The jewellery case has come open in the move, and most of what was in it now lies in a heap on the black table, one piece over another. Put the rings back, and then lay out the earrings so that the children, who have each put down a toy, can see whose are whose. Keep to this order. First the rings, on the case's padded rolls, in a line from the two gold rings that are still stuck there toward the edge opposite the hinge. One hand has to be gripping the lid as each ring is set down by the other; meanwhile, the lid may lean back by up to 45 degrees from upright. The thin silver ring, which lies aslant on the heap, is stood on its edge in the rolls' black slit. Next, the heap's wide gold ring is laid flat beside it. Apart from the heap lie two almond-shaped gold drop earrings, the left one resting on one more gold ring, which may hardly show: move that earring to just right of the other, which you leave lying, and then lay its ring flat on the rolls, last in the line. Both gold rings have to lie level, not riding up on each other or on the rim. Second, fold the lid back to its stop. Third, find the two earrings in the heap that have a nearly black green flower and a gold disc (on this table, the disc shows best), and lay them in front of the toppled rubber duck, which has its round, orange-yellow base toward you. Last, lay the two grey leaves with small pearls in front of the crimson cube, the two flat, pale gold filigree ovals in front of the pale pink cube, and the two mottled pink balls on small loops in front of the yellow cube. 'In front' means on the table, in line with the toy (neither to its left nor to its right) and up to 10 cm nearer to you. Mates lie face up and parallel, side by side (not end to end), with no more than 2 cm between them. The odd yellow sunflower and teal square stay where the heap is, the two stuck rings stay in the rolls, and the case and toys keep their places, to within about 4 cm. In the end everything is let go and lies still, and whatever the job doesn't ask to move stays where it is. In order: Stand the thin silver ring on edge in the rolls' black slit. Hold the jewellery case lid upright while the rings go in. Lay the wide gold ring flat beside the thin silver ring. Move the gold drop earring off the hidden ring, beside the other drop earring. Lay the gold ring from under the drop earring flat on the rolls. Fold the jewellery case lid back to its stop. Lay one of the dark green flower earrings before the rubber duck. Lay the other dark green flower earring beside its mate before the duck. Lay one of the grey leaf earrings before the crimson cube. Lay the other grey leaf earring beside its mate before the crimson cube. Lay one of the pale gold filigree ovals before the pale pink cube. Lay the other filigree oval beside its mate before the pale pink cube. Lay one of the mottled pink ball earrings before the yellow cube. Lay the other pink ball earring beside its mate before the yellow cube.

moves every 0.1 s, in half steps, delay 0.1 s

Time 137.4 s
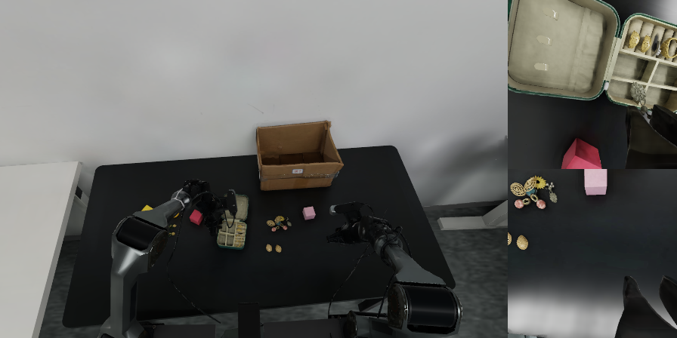C556 R566735342493596528598501520026 L467752359519598495512493401015

R426528547504490504500 L426508501504534492500
R426528547504492504500 L428514499504534494500
R428530547504492504500 L434520499506532494500
R428530547504492504500 L438526499504530494500
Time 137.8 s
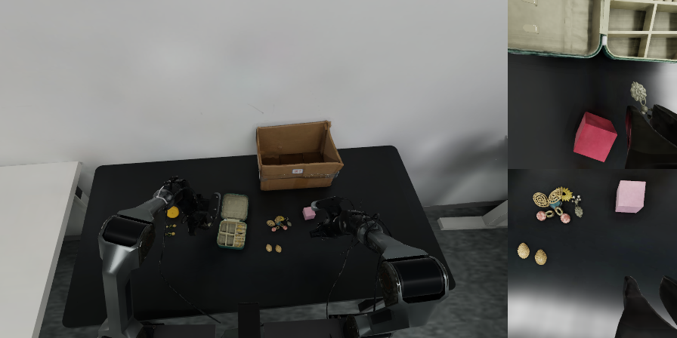C556 R554740349489596527596503527026 L454754359521597494493495400015

R428532545506490506500 L440530499504530494500
R426536545504490506504 L458532498502522494500
R430536541504490506500 L474534495498514496500
R438532537504490504500 L486530493498508496500
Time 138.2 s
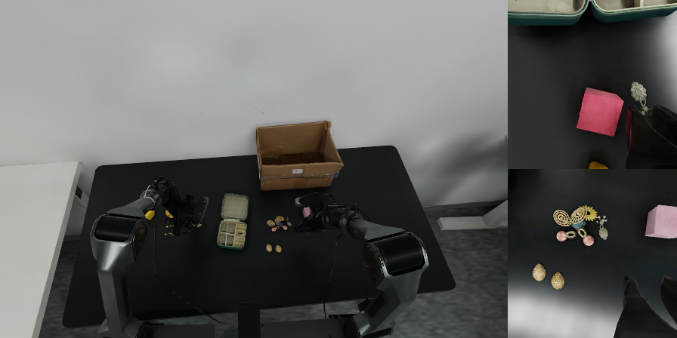C556 R543746356485595527595505532028 L445758361523597495477500403015

R457522526504492502500 L494522494
R465520522504494502500 L500524494
R469518521504494502500 L500528494
R471518521504494502500 L500528494
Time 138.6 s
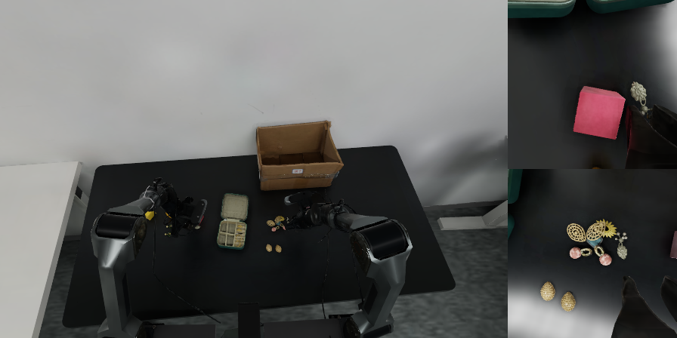C556 R536751361483595527593506536029 L444761361524597495475501403015

R477514517 L500524492
R483512515 L502516494
R487510513 L502510492
R487510513 L502508492
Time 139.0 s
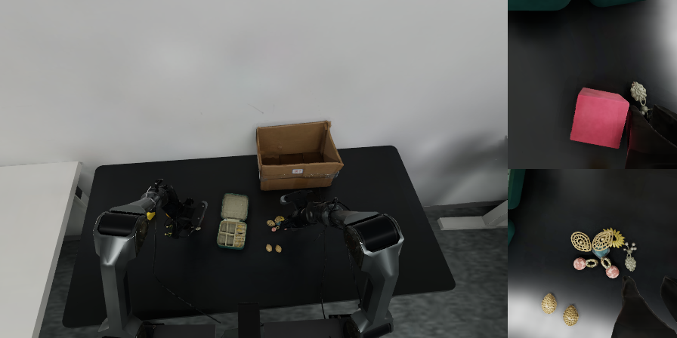C556 R533754363482594528593507537029 L443764361524597495474501403015

R487510513 L502506492
R487510513 L502506492
R489508512 L502506494
R492504508 L500504494496498500514
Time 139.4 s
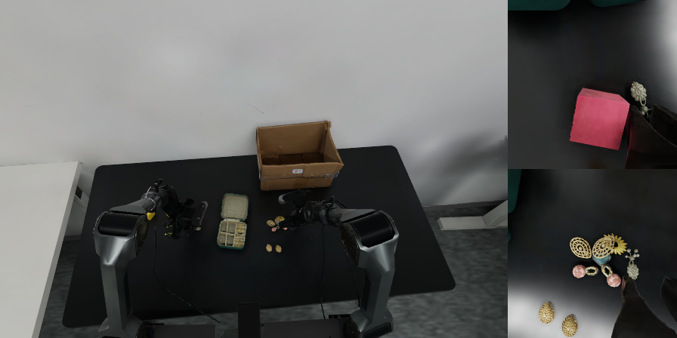C556 R533756365482594528593507537029 L444764360524597495475501403015

R494500504 L500502494496500500507
R494498504 L500500496
R494498504
R494498502
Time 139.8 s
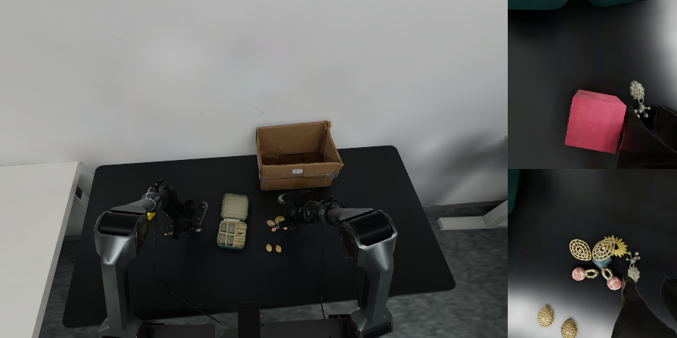C556 R532757365482594528593507537029 L444765360524597494475500403023

R494498502
R496498502
hold
hold
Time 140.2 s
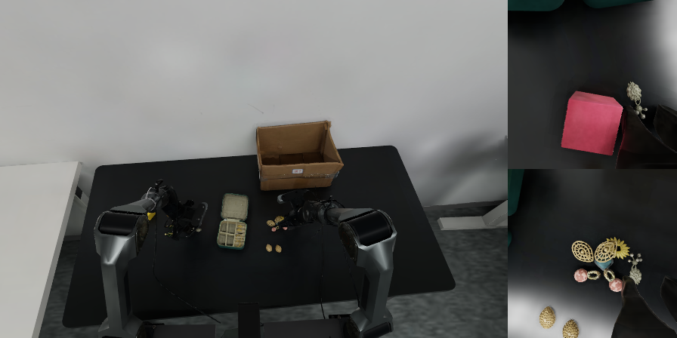C556 R532757365482594528592507538029 L444765359524597493475499403023

hold
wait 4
R500504504500488498500 L500490500
R498508510500474496500 L500478500
R495512512500464494500 L498458500
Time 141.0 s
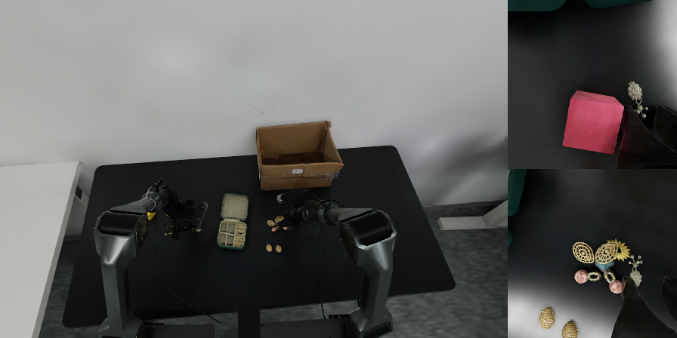C556 R531757366481594529591506541029 L444764359524597492474499403023

R498514510498460494500 L496438502502496500500
R500518508498464496500 L476428495502490500500
R500520508498468498500 L457430484500482500500
R500516504498478500500 L459448482500484500500
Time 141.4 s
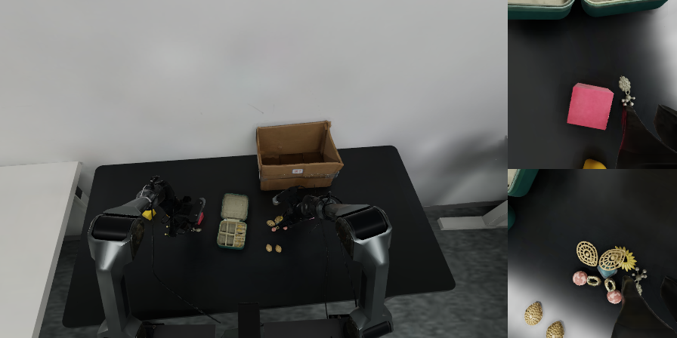C556 R529759369478594526580502560029 L442756359524597493477499403023

R500516502498488500500 L449460472498480502500
R500518500 L442464465498478502500
R500522500 L436462461498474502500
R500518502 L430464461500472502500
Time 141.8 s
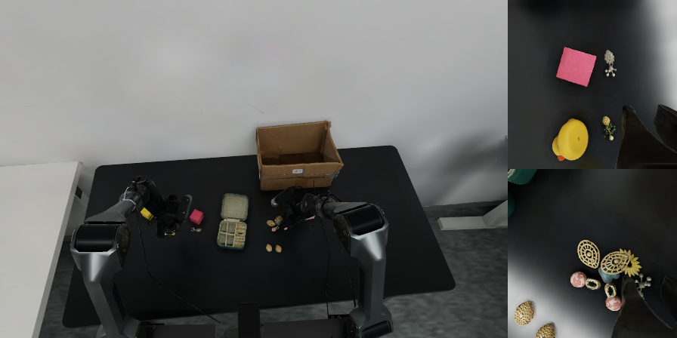C556 R529762370476594524575502566029 L433749356524597495489498401023

R500512504 L428466459500472502500
R500506502 L428470459500472502500
R502504502 L428474457500472502500
R502504500 L426480455500472502500
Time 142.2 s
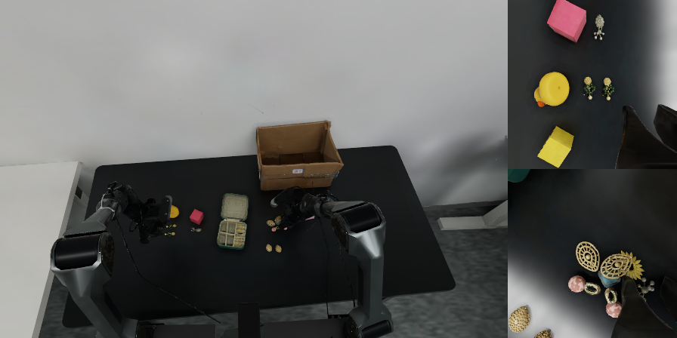C556 R528763370476594524575502566029 L420743350523597499505498400023

R502504498 L428482455500472502500
R502504498498500500495 L430486455500472502500
R502504498498500500495 L436490457500476502500
R502504496498500500494 L446492462500478502500
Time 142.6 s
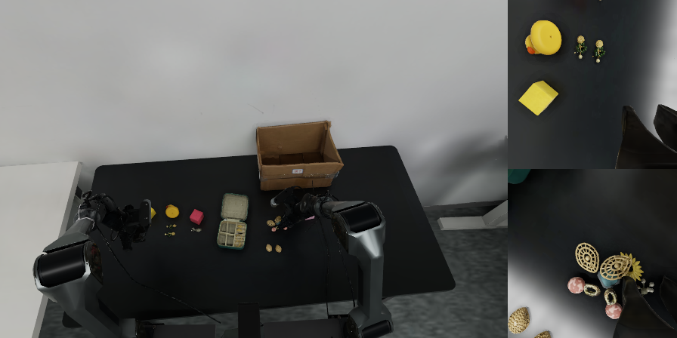C556 R528763370476594524575502566027 L407741343522597503521498402023

R502504496498500500494 L455494468500484500500
R502504496498500500494 L471494479500488500500
R502502496498500500494 L479494481500492500500
R502502496498500500494 L483496483500492500500
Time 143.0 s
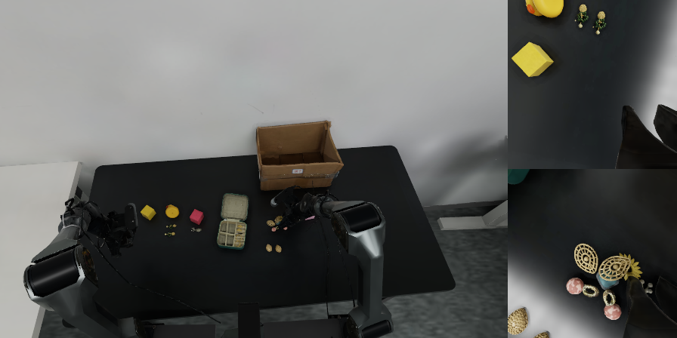C556 R528763371476594524575502566019 L399740339521598505532498405023

R500502496498500500494 L485496483500494502500
R500502496498500500494 L485496483500494502500
R500502496498500500495 L487496485
R500502496500500500495 L487496485502494500500
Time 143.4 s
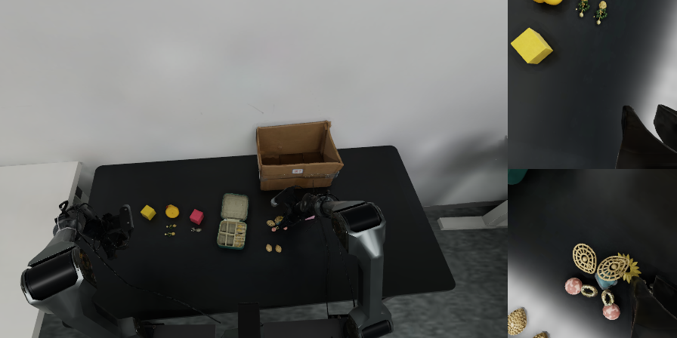C556 R529763371476594524575502566014 L396739337521598506535498407023

R500502498500500500495 L489498485
R500502496500500500507 L493498488502496500500
R500502496 L498498492
R500502496 L500496496
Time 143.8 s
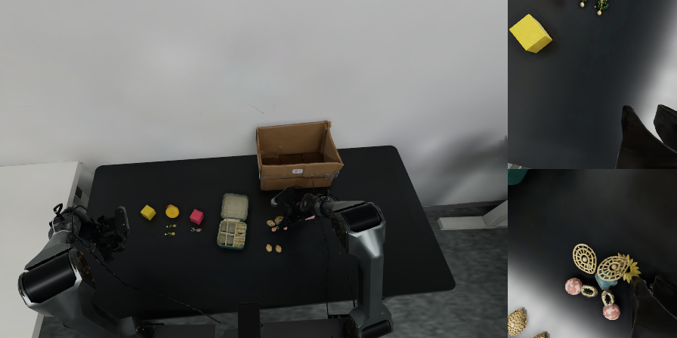C556 R529763371476594524575502566013 L394739336520598506538498408023

R500502496 L502496498
R500502496 L502498498
R500502496 L502498498
R502502496 L502498498
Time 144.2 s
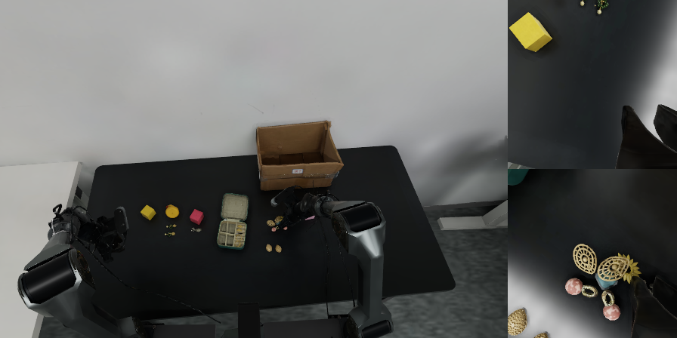C556 R529763371476594524575502566013 L394739335520598506539498408023

R502502496
R502502496
R500502496
R500502496
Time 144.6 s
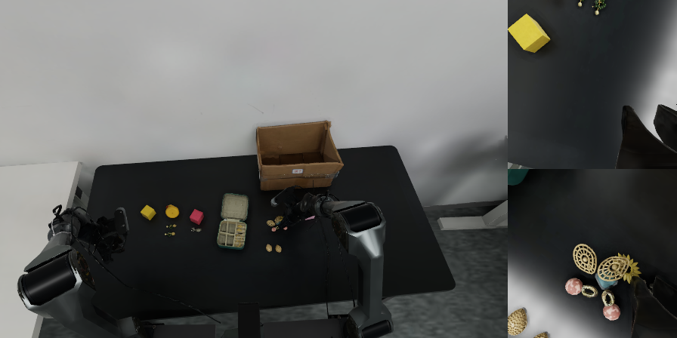C556 R529763371476594524575502566013 L394739335520598507538498408023

R500502496
R502502496
R502502496
R502502496
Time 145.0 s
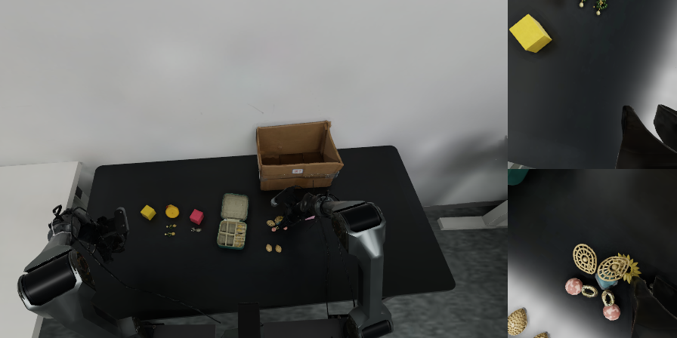C556 R529763371476594524575502566013 L394739335520598507538499408023

R500502496
R500490496
R502480496
R498460496
R492440500500498500500
R464434500504486502500
R436440501506476502500
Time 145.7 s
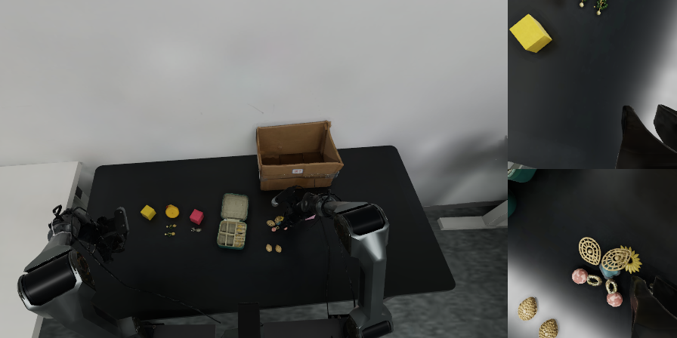C556 R529760368477595521575504566013 L394739335520598507538499408023

R428448505510474502500
R422452504510472502500
R418456504510470502500
R418458504510472502500
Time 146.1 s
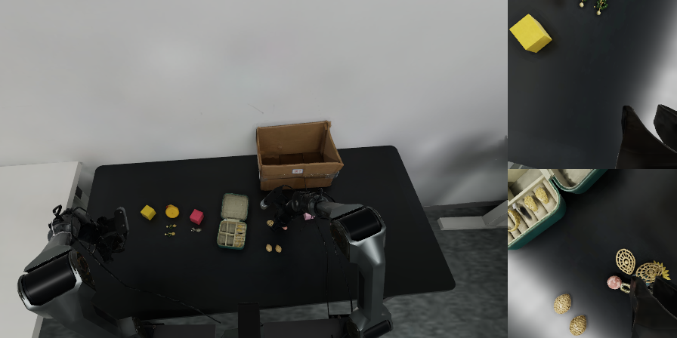C556 R518755365473595517564505577013 L394739335520598507538499408023

R414466502510470502500
R412474500510470502500
R414480498508470502500
R412482498508468502500
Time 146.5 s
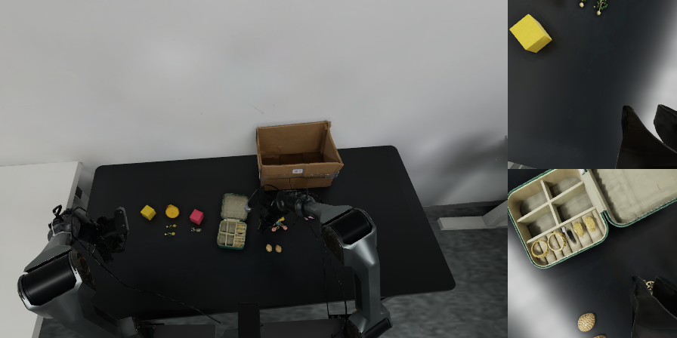C556 R506753364470594515553503585013 L394739335520598507538499408023

R410482498508466502500
R414482498508468504500
R412482496508468504500
R410482496508468504500
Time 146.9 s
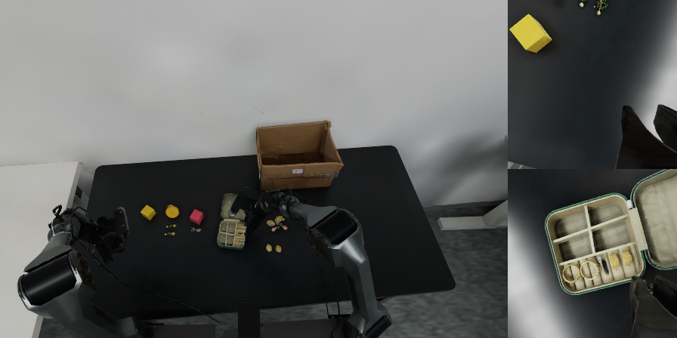C556 R491753361467594510535503594013 L394739335520598507538499408023

R410482496508468504500
R410482494510468502500
R410482494510466502500
R412482494508468502500
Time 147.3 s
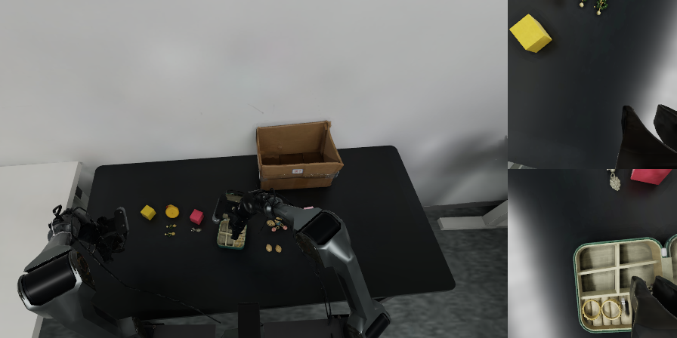C556 R477753358465593505519502598013 L394739335520598507538499408023

R412484494508468504500
R410488494508468504500
R414490494508468502500
R418494492508470502500
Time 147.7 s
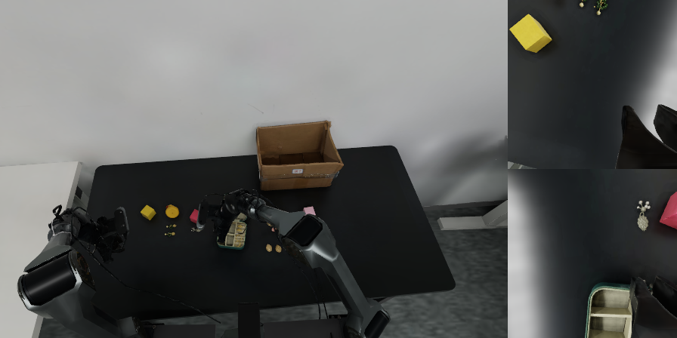C556 R464755356464593500501501600013 L394739335520598507538499408023

R426496493508472502500
R436496495506476504500
R446492500506480504500
R464486504506486504500
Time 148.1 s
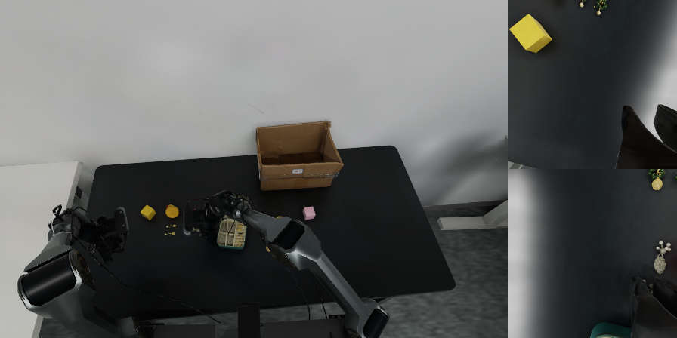C556 R453758353464593495486500599013 L394739335520598507538499408023

R468482505508488504500
R470482505508490504500
R468484505508490504500
R470484505508492504500
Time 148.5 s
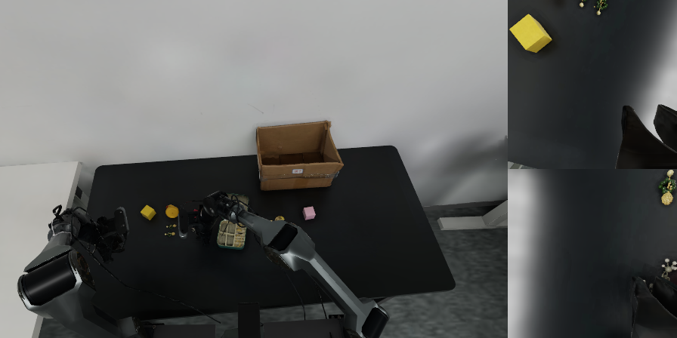C556 R450759353464593493481500598013 L394739335520598507538499408023

R474482505508492504500
R474482505508492506500
R474482507508492506500
R478480507508494506500
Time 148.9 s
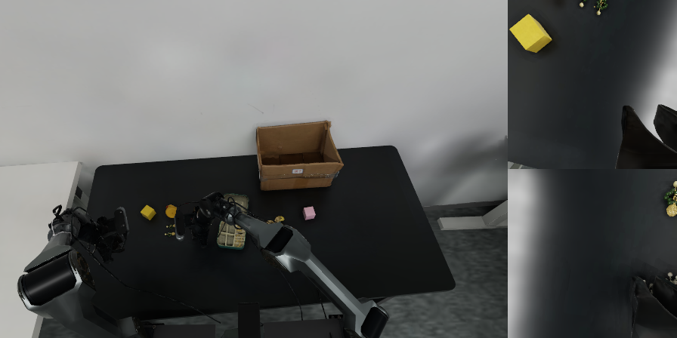C556 R446761352464593493476499597013 L394739335520598507538499408023

R482476507506496504500
R486474507506498504500
R488474507506498504500
R490476508506498504500
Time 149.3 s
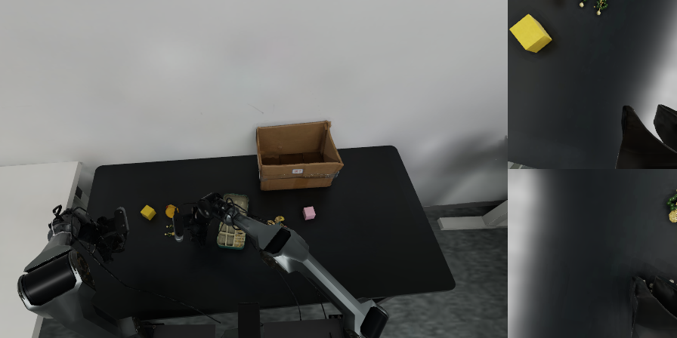C556 R445762352464593492475499597013 L394739335520598507538499408023

R490474508506498504500
R490476508506500504500
R492480508
R494484506
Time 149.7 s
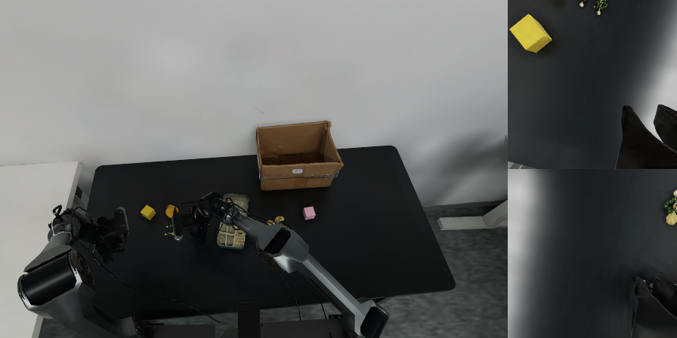C556 R445760352463593493474497596013 L394739335520598507538499408023

R496488504
R498494502
hold
hold
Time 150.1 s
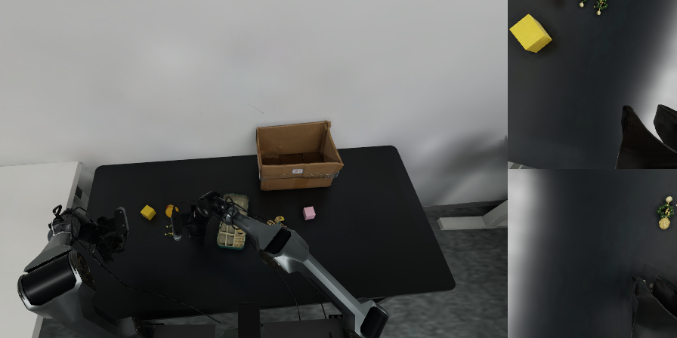C556 R444759353463592494474496596013 L394739335520598507538499408023

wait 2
R500506500500498502500
R500512502500496504500
R500516502498496506500
R500518502498496506500
R500522500498498506500
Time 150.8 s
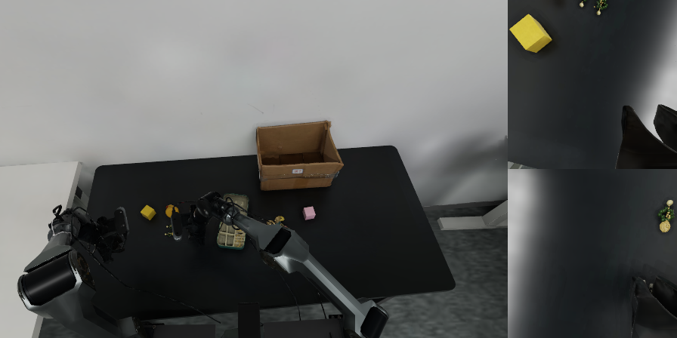C556 R443759352461592494472495596013 L394739335520598507538499408023

R504526502496498506500
R506522504
R506516506
R508516504498502500514
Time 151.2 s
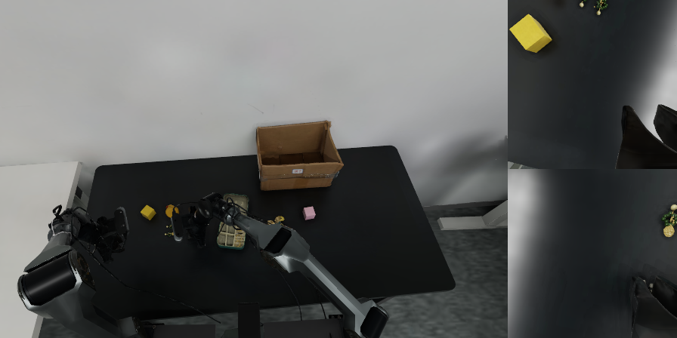C556 R442760352458590492470494595013 L394739335520598507538499408023

R508516504498502500507
R508516502
R506514502
R506512502
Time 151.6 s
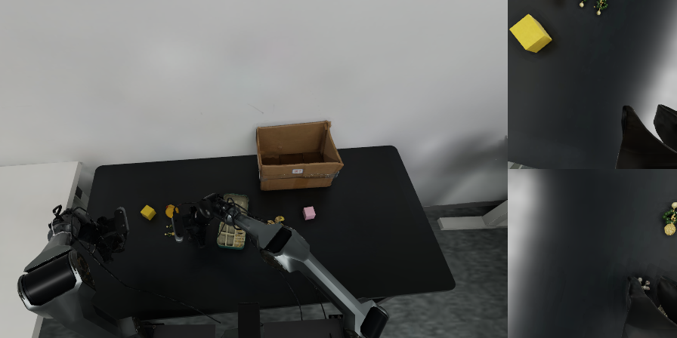C556 R443761352458590492470494595021 L394739335520598507538499408023

R504508502
R504508500
R502506500
R500504498
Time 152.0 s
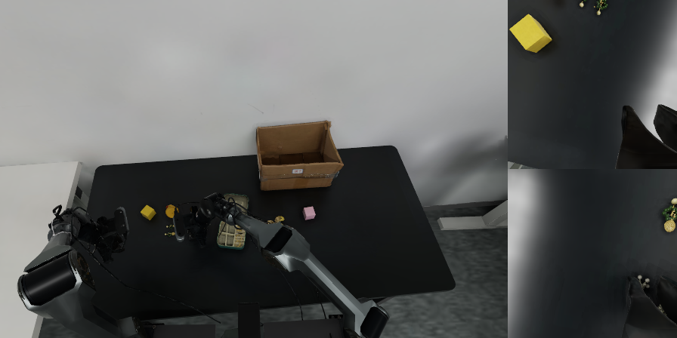C556 R443762352458590492471495595021 L394739335520598507538499408023

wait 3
R500488500
R500476500
R506456500500502498500
R514436503498504498500
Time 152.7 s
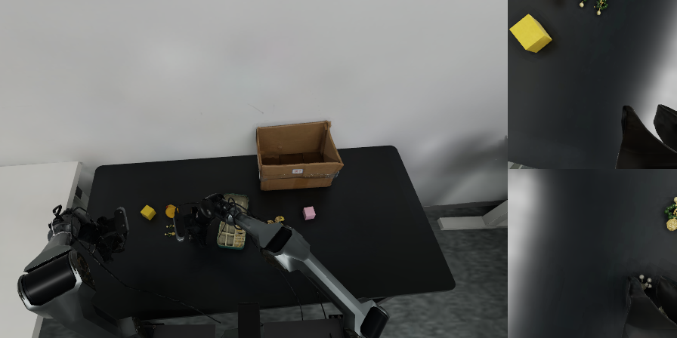C556 R443762352458590492471495595021 L394739335520598507538499408023

R544440506498510496512
R572456511496516494512
R573476513498516494507
R573482519500518498500
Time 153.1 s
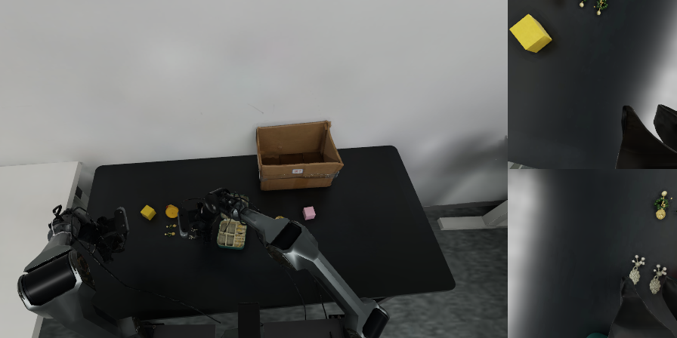C556 R451754353460591492475498597032 L394739335520598507538499408023

R575482517500520500500
R579482518502522500500
R555482517502516500500
R557484517502514500500
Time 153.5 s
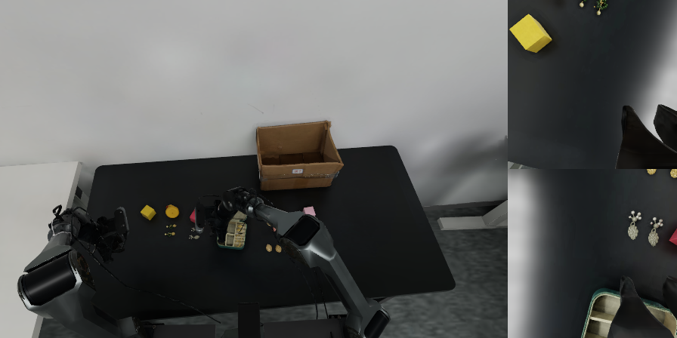C556 R463753354461592495485500599032 L394739335520598507538499408023

R565486515502516500500
R579490516500518498500
R559490513502514498500
R559490515502514498500
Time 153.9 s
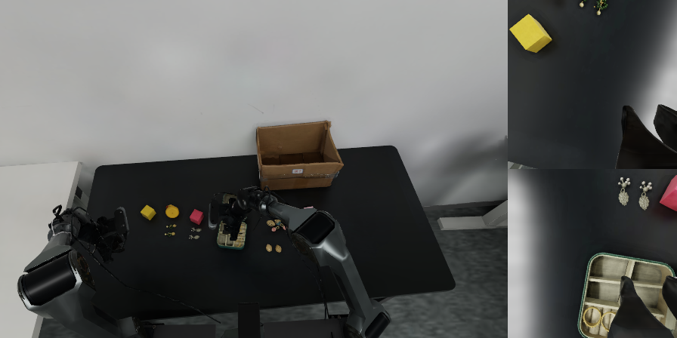C556 R475752357462593498496500600032 L394739335520598507538499408023

R567490513502516498500
R579490516500520498500
R561490515502516500500
R561490515502516500500
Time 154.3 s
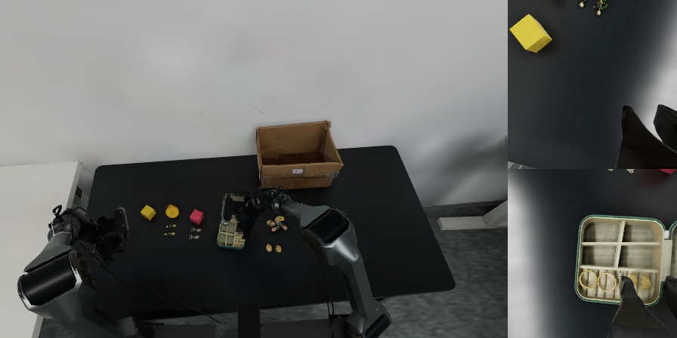C556 R487752359464593501506501600032 L394739335520598507538499408023

R567490513502516498500
R579492514500518498500
R561492513500514498500
R561494513500514498500
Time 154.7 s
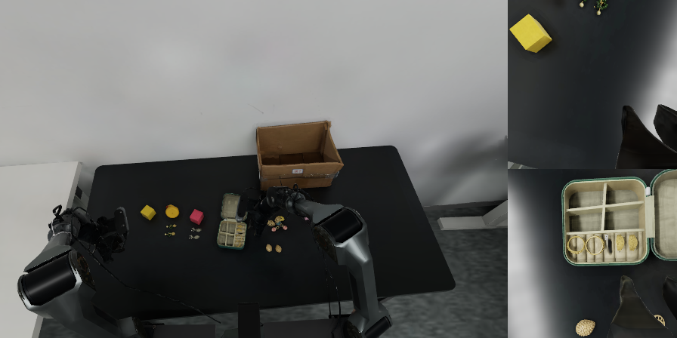C556 R498752361466594505515501599032 L394739335520598507538499408023

R568498511500516498500
R578500512500518498500
R562498511502514498500
R552502510502512498500
